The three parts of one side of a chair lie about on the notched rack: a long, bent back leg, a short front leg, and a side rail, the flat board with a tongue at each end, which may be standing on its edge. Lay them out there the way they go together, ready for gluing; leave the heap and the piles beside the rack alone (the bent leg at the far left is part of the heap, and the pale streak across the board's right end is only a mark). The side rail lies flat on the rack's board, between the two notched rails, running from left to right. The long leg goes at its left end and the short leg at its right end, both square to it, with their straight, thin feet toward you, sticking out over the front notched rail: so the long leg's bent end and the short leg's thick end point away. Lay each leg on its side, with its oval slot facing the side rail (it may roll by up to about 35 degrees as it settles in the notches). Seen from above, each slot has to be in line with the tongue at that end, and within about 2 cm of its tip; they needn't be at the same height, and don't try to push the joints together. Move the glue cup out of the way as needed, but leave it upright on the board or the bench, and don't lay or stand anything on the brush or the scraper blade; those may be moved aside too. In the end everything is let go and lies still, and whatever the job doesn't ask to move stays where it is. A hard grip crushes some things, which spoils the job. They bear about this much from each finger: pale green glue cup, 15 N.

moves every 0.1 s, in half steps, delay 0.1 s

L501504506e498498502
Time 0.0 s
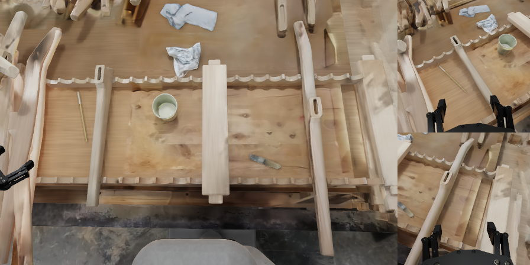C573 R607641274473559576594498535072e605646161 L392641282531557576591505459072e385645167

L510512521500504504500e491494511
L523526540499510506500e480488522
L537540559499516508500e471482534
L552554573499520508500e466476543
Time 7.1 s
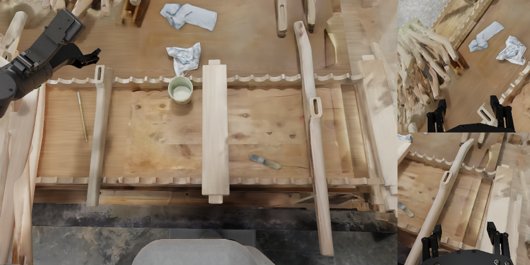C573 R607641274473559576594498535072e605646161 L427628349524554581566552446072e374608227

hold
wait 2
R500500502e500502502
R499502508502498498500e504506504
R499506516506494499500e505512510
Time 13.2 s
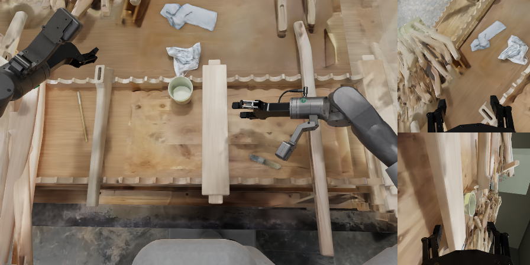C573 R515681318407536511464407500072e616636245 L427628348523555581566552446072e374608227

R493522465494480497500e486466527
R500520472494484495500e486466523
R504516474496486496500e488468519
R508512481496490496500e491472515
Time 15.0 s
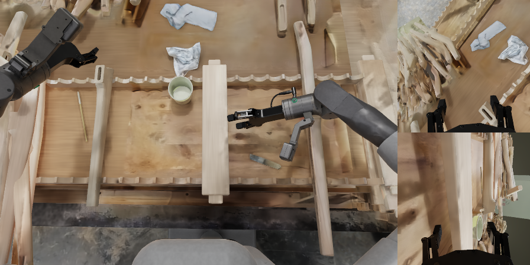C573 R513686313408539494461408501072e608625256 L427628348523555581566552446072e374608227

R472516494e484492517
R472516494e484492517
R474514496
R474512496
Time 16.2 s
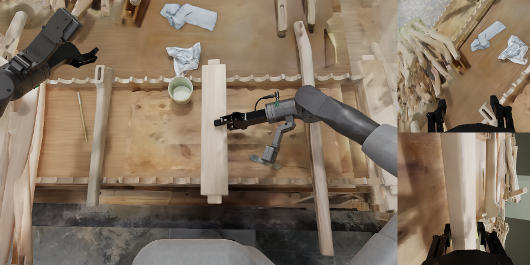C573 R504690312408539493461408501030e604625260 L427628348523555581566552446072e374608227

R500484500500500500470
R502486500500500500477
R502492502500500500478
R502498502500500500479e498490502
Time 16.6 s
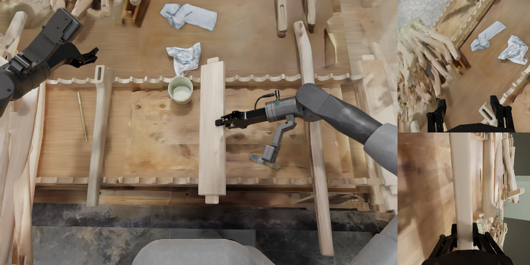C573 R503687312408539493461408501021e605623260 L427628348523555581566552446072e374608227

R502474502500500500479
R502450502502502500479
R500456502
R498478502
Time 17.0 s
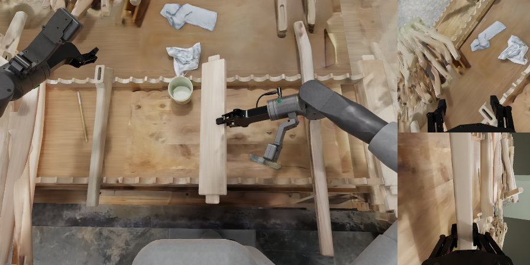C573 R504682312408539494461408501021e605621259 L427628348523555581566552446072e374608227

R498492502
R498492502
R498492502
R498492502
R500494502
R500494502
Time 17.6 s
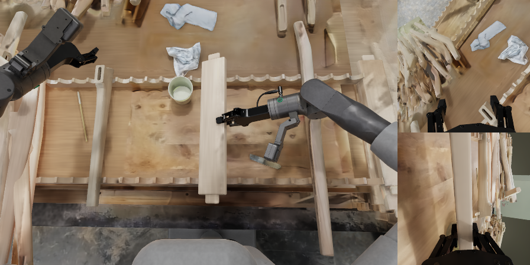C573 R504682312408539494461408501021e605620258 L427628348523555581566552446072e374608227

R498496502
hold
hold
hold
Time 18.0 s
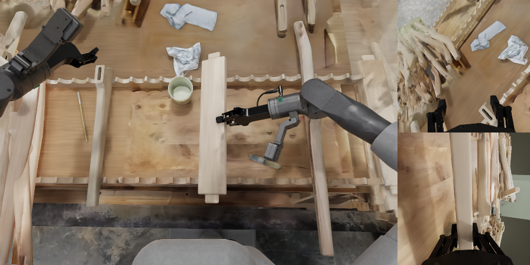C573 R504681312408539494461408500021e606619258 L427628348523555581566552446072e374608227

R498492502498506498490
R498486502498512498490
R496484502498520498490
R494486503496530496490
R494484499494532495490
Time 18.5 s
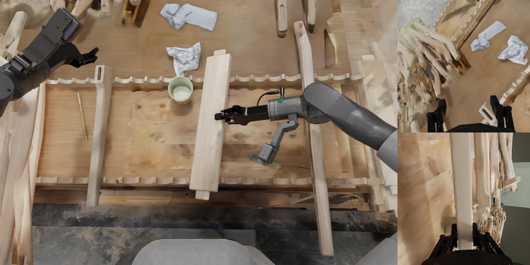C573 R502678314409540508461409509021e609617254 L427628348523555581566552446072e374608227

R492484497494530495490
R492484499496530496490
R492484499496530496490
R492484497496530496490
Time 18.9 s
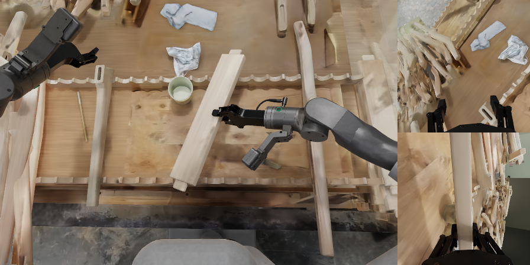C573 R501674315414543528462410522021e612614248 L427628348523555581566552446072e374608227

R492484497497530494490
R490482499496530496490
R488480501496530496490
R490482499496530496490
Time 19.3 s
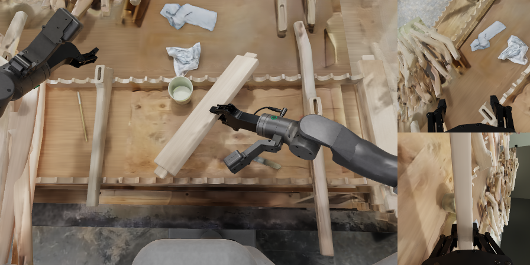C573 R500671317425547547466412534021e613612246 L427628348523555581566552446072e374608227

R488482497496530496490
R486482497497530494490
R486480499499528494490
R486480501498528496490
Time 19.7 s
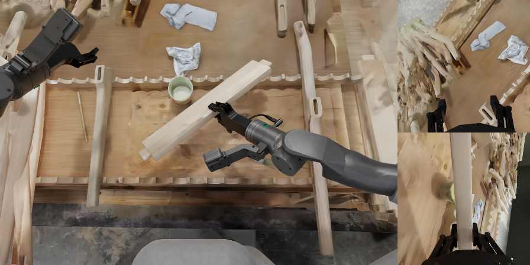C573 R498668317440552561473415545021e609609250 L427628348523555581566552446072e374608227

R486480501498528496490
R484482501498528496490
R484480501496530496490
R486488499498516498490
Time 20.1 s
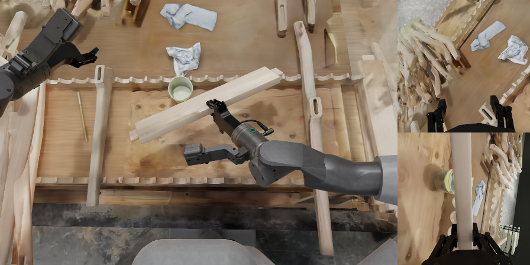C573 R497665318459556572482418554021e603607257 L427628348523555581566552446072e374608227

R488492501
hold
hold
hold
hold
